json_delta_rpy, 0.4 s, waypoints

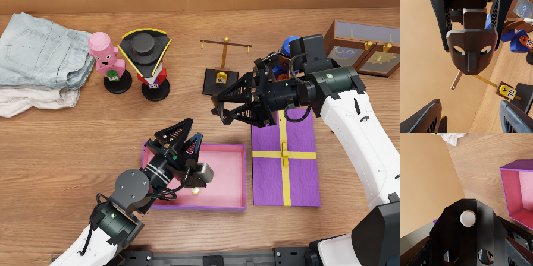R 315 -33 259, 1 90 -43, -33 -40 -85, 54. L 268 41 245, 79 -61 -3, -34 -39 -85, 47. Camera 34 33 899, 33 -1 -94, -2 -100 0

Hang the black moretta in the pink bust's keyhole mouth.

{"right": {"position": {"x": 1.3, "y": 2.1, "z": 13.7}, "rotation": {"roll": 1.1, "pitch": -0.4, "yaw": 0.3}, "grip": 0.14}, "left": {"position": {"x": 0.2, "y": -7.6, "z": 14.6}, "rotation": {"roll": -0.8, "pitch": -1.9, "yaw": -1.2}, "grip": 0.50}}
